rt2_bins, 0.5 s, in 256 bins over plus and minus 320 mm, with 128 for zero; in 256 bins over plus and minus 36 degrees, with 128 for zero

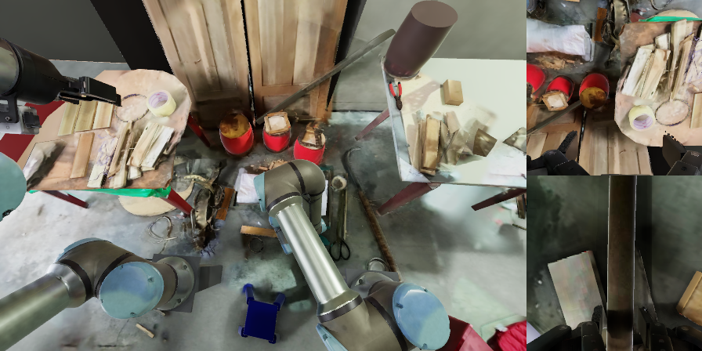R 296 -78 29, 9 -20 -98, -42 88 -22, 40. L 375 387 953, 47 3 -88, -2 100 2, 88. Camera 79 0 1292, 38 6 -92, 7 -100 -4

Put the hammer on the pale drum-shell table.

0 128 128 127 128 128 128 139 128 128 128 128 128 128 0
